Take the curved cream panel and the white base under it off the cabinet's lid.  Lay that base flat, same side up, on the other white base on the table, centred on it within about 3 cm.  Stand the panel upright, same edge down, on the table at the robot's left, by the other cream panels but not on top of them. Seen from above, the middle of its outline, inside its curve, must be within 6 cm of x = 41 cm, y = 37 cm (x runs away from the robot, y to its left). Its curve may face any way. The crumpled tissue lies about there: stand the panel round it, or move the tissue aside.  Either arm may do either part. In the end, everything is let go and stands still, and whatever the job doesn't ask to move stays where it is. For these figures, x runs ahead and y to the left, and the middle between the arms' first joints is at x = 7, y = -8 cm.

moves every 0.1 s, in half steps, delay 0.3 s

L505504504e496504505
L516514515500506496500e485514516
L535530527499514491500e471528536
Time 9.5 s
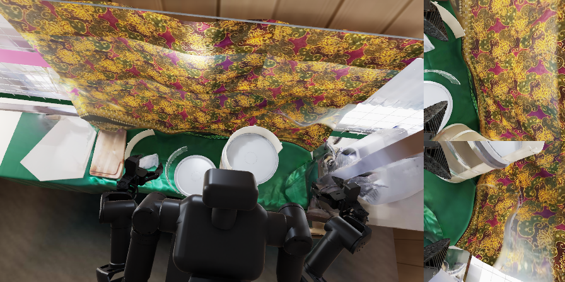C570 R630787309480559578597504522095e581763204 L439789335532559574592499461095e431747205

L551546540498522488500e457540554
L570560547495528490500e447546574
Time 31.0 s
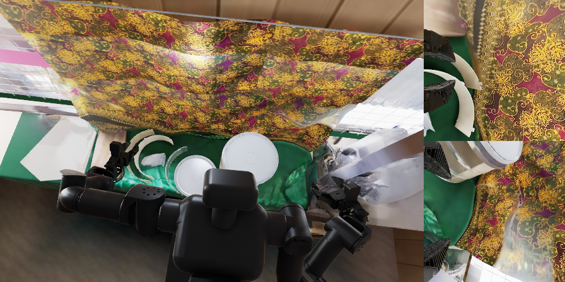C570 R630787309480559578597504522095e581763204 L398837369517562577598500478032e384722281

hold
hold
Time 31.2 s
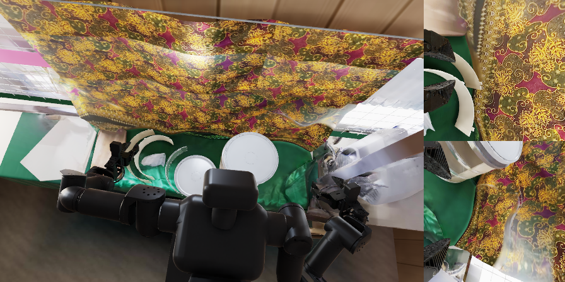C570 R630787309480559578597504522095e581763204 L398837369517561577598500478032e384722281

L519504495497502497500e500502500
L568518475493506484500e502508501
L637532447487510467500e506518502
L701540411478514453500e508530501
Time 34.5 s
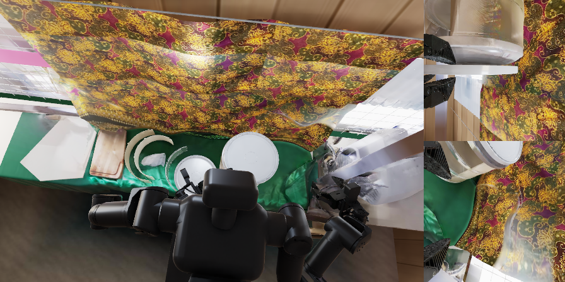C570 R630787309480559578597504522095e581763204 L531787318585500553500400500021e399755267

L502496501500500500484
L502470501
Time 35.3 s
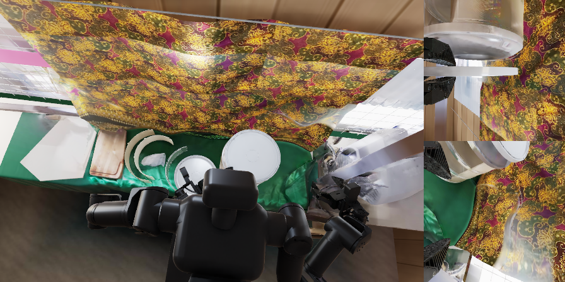C570 R630787309480559578597504522095e581763204 L531782318585501553500400501017e397753267

L500494500
L500494500
L500494500
L502494501
L502494501
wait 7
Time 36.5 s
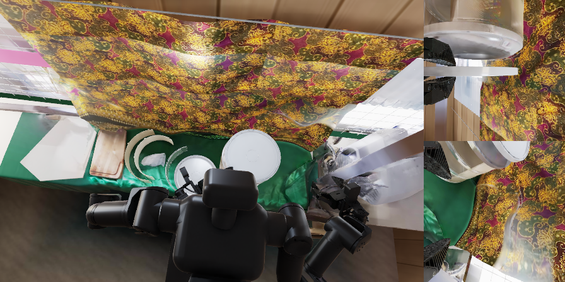C570 R630787309480559578597504522095e581763204 L531781318585501553500400500017e397753267

L470500499503492499490
L439500497502484501490
L435510491497486501490
L437508486496488500490
L429506489497484501490
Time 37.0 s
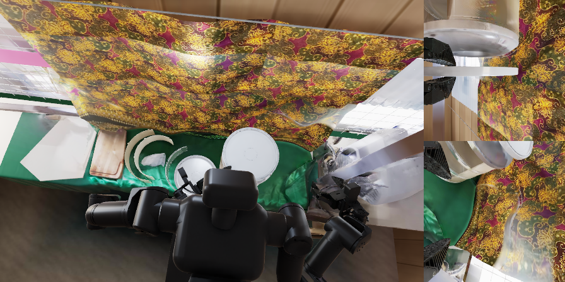C570 R630787309480559578597504522095e581763204 L527780319582499557499400498017e396752266

L432508488497484501490
L432510486497486501490
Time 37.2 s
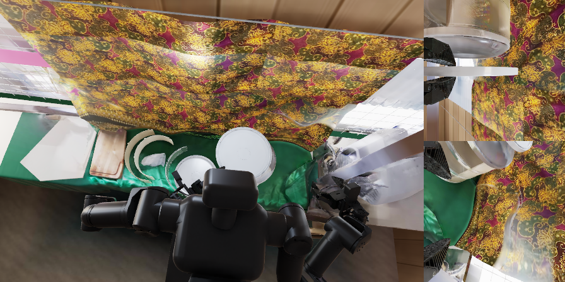C570 R630787309480559578597504522095e581763204 L520780318579499561499400499017e393748264

L429506489497484501490
L431506490497484501490
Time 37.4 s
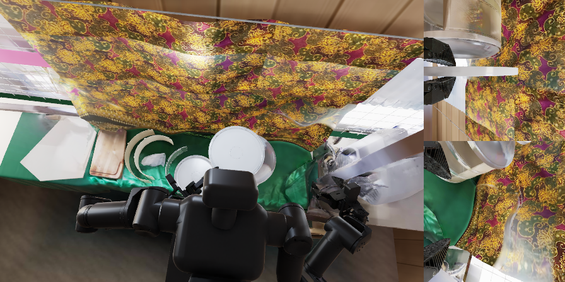C570 R630787309480559578597504522095e581763204 L513780318575499566499400499017e391744263

L432506488497484501490
L428508487497484501490
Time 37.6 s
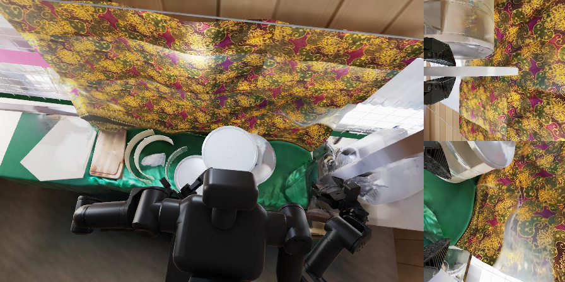C570 R630787309480559578597504522095e581763204 L506781317571499570499400499017e389741262

L432508488497486501490
L432512488497486503490
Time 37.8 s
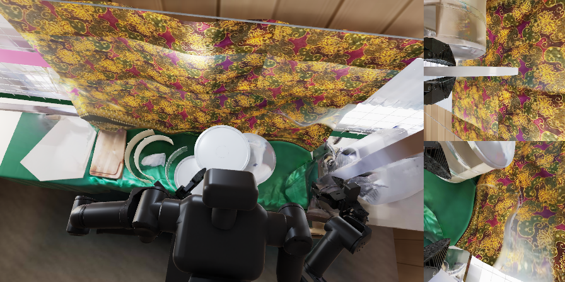C570 R630787309480559578597504522095e581763204 L499781317566499575499400499017e387738261

L431514490497484501490
L433514489499484502490
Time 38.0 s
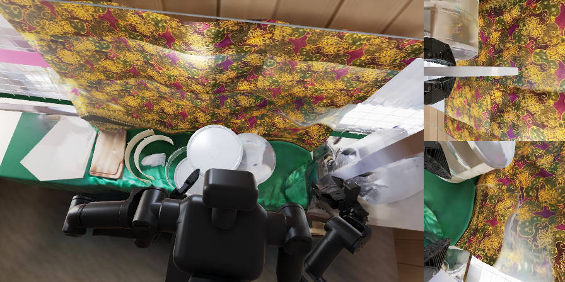C570 R630787309480559578597504522095e581763204 L491781316562499579499400499017e386735261

L437524490499482504490
L438538488497482503490
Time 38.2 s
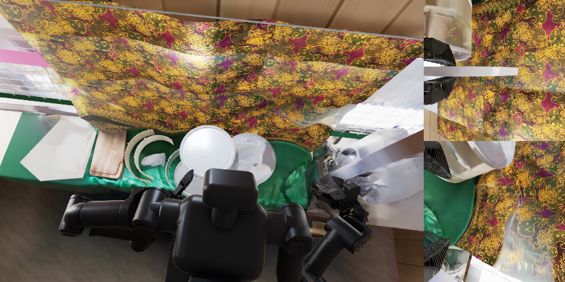C570 R630787309480559578597504522095e581763204 L484782316557500582499400500017e385732261

L442542488497482503490
L457554489497484503490
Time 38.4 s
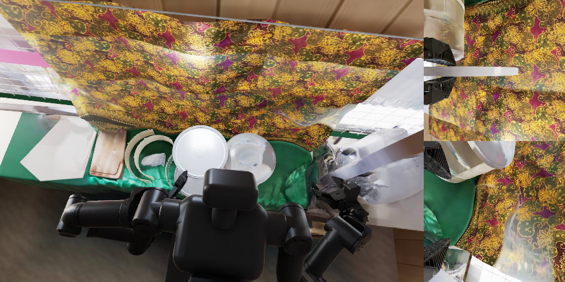C570 R630787309480559578597504522095e581763204 L477783315551500586500400500017e385731261

L470566490497486503490
L476568490497486503490
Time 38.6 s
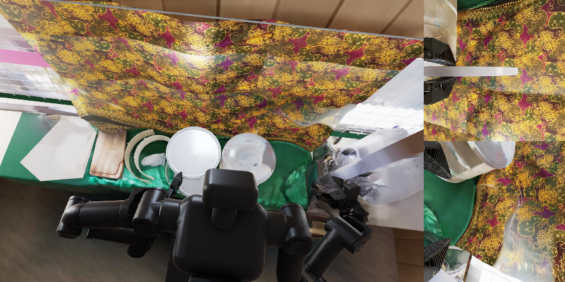C570 R630787309480559578597504522095e581763204 L471787314545501589500400501017e385731260

L488568491497488503490
L500572489497492503490
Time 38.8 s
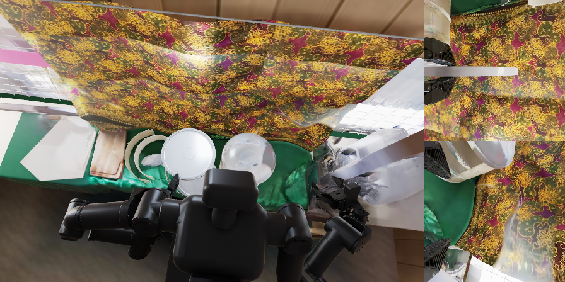C570 R630787309480559578597504522095e581763204 L467792313540502592500400503017e386734257

L503572493497494503490
L509572495497494503490
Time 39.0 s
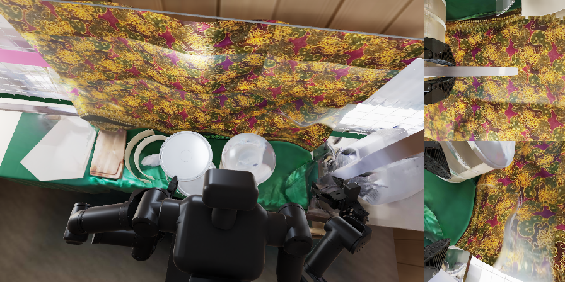C570 R630787309480559578597504522095e581763204 L465799312535504594501400504017e388738254

L515572495495494502490
L517570496495494502490
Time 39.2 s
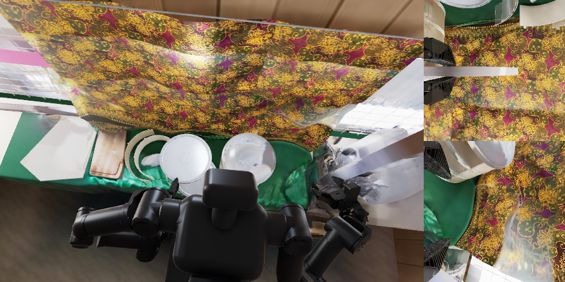C570 R630787309480559578597504522095e581763204 L466806311532506594501400505017e391743251

L517570494497496503490
L517570494497496503490
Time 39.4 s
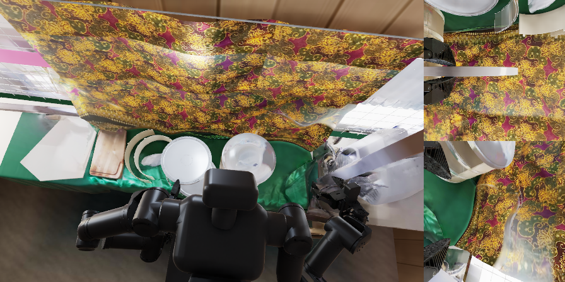C570 R630787309480559578597504522095e581763204 L467813311530507595502400507017e395747249

L516564493497496503490
L510542495
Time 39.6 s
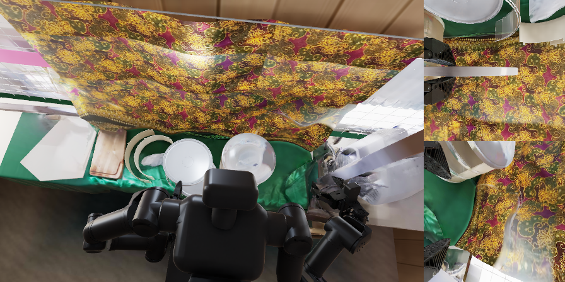C570 R630787309480559578597504522095e581763204 L469819311528509596502400509017e399752247

L508536497497498501490
L505534498
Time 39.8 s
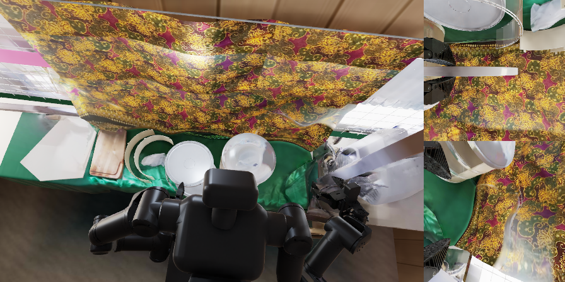C570 R630787309480559578597504522095e581763204 L471826310526510596502401510017e403756245

L506532496497498501490
L503526499
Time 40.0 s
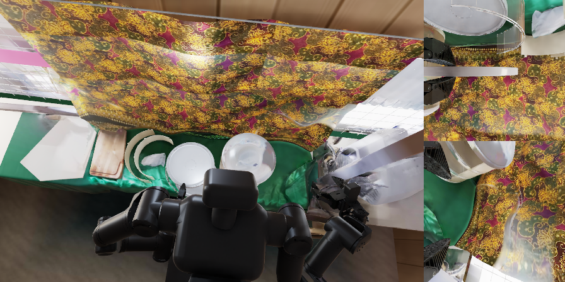C570 R630787309480559578597504522095e581763204 L472830310525511596502401511017e406759244

L503522499
L500518500
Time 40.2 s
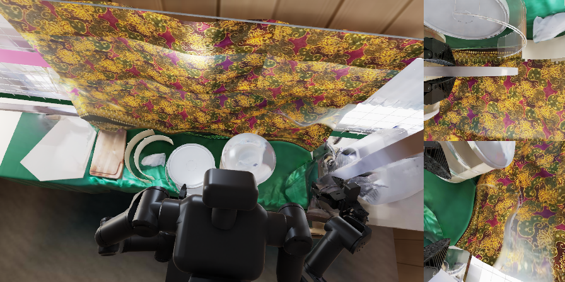C570 R630787309480559578597504522095e581763204 L473833309525512596502401512017e407760244

L501516498499500504490
L501514498
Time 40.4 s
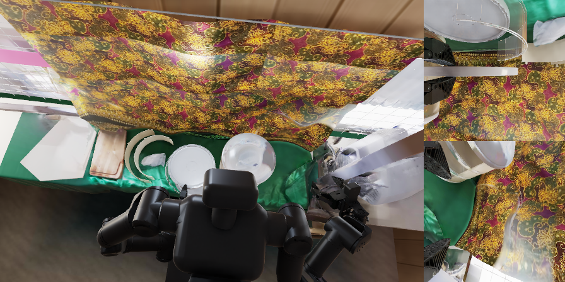C570 R630787309480559578597504522095e581763204 L473835309524513596502401512017e409762243

L501514498
L501514498
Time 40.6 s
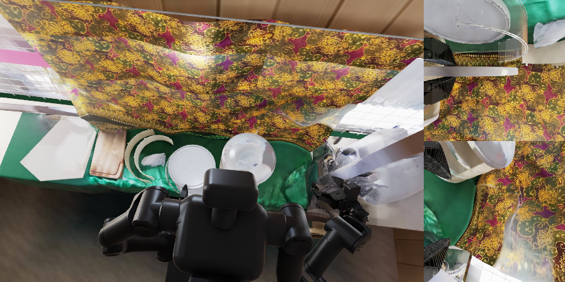C570 R630787309480559578597504522095e581763204 L474837309524513596502401513017e410762243

L501512498
L501508498
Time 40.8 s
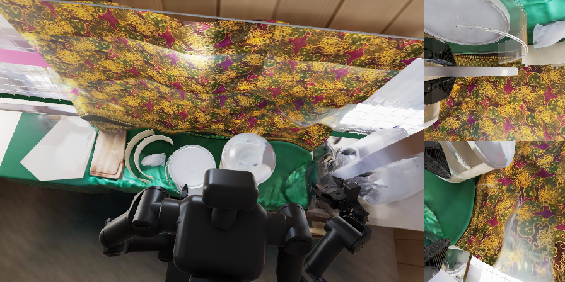C570 R630787309480559578597504522095e581763204 L474838309524513596503401513017e411763243

L499506497
L499504497
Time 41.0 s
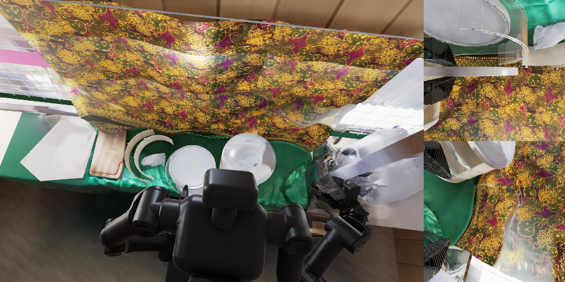C570 R630787309480559578597504522095e581763204 L474839309524513596503401513017e411763243

L499504497
L499504497
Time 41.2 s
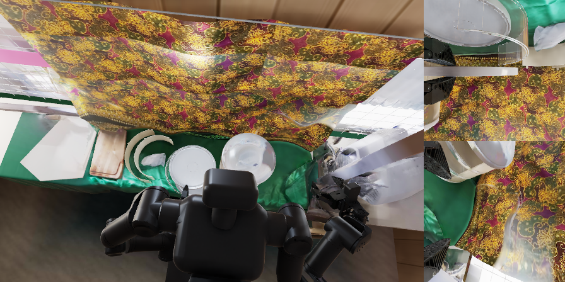C570 R630787309480559578597504522095e581763204 L474839309524513596503401513017e412764243

L497504497
L497504497
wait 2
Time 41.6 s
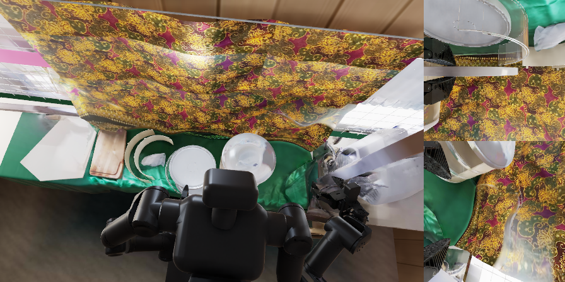C570 R630787309480559578597504522095e581763204 L474839309524513596503401513017e412764243

L504532495
L512560492
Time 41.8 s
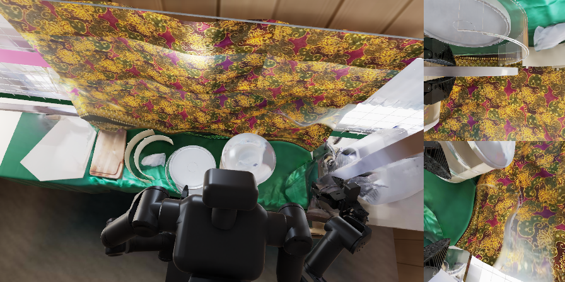C570 R630787309480559578597504522095e581763204 L474839309524513596503401513017e412764243

L512556496
L508556497
L504566495
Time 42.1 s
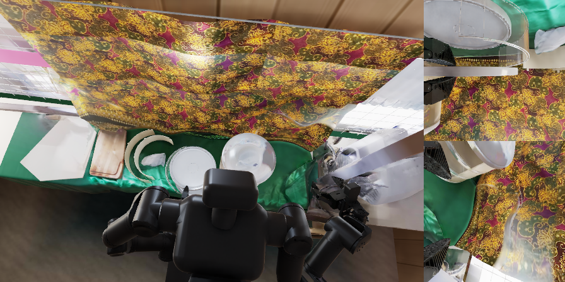C570 R630787309480559578597504522095e581763204 L475843308524514596503401513017e414766243

L503550497
L501534498
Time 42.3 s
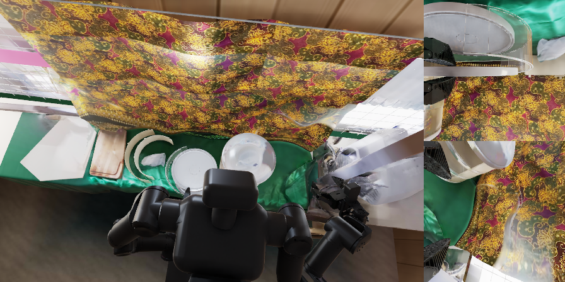C570 R630787309480559578597504522095e581763204 L477849307524514596503401513017e419769243

L501534496
L501524498500498500520
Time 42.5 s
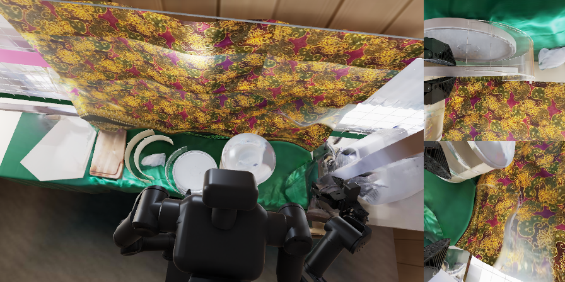C570 R630787309480559578597504522095e581763204 L477855306524514596503401513017e424771243

L499508504500498500520
L497502503500498500518
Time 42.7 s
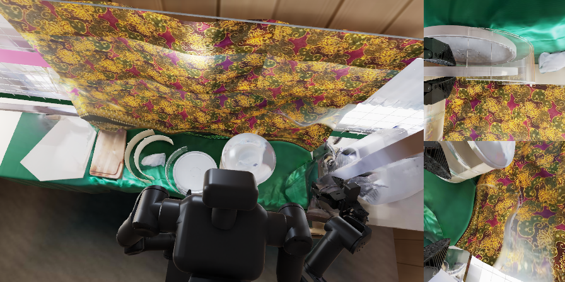C570 R630787309480559578597504522095e581763204 L478859306524514596503401513017e427773243

L497502501499500502508
hold
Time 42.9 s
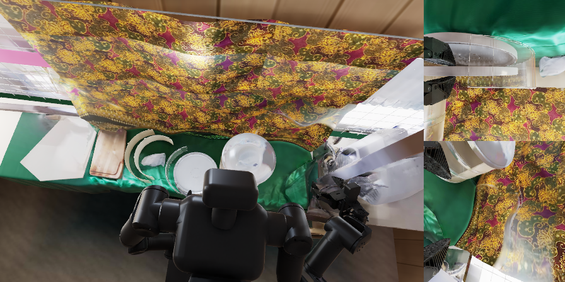C570 R630787309480559578597504522095e581763204 L478860306524513596503401513023e429774244

hold
hold
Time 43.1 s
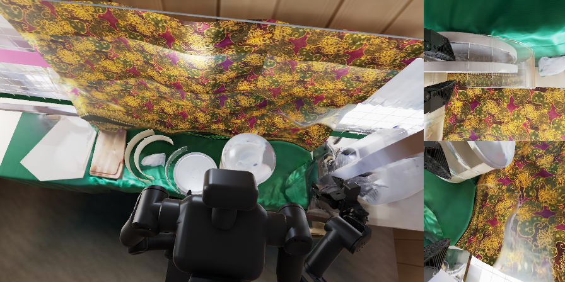C570 R630787309480559578597504522095e581763204 L478860306523513596503401513035e430774244

hold
L500504500486500503500
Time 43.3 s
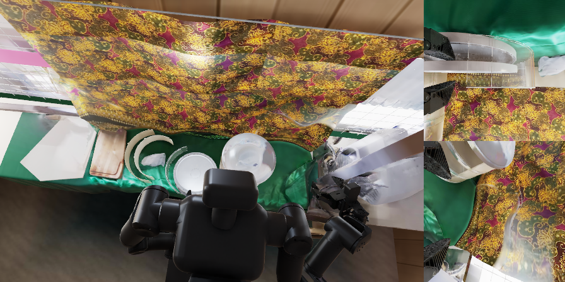C570 R630787309480559578597504522095e581763204 L478861306523513596504401513036e430774244

L501508503472500506500
L502504501468500505500
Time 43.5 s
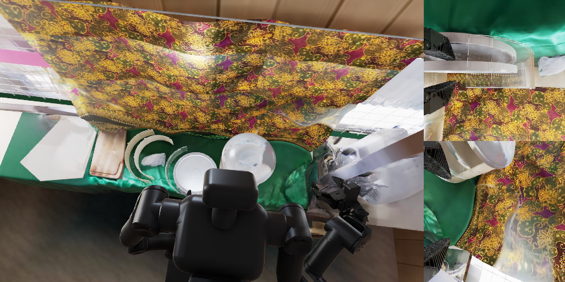C570 R630787309480559578597504522095e581763204 L477861306523514596504401513036e429774244

L504502501468500505500
L506502502470500505500
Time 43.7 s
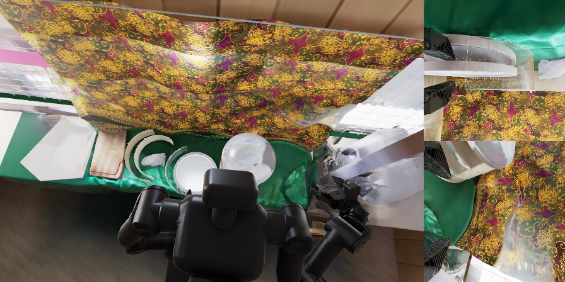C570 R630787309480559578597504522095e581763204 L477862307523521595506402520036e426773244

L505500504470500505500
L504500495484500502500
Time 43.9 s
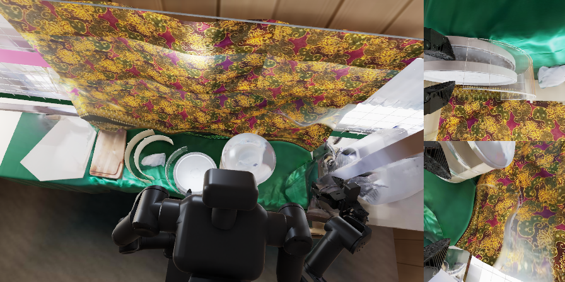C570 R630787309480559578597504522095e581763204 L477863307522533592509406532036e421770245

L499502487
L497512475
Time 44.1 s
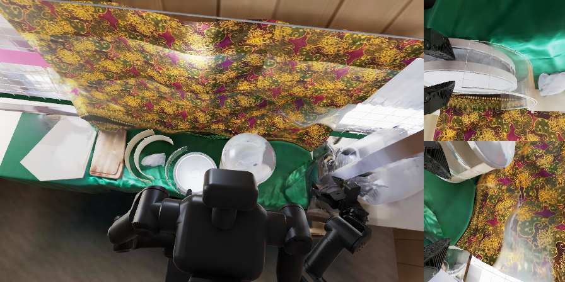C570 R630787309480559578597504522095e581763204 L477864306521545587511410543036e417768246

L492516471
L491510468
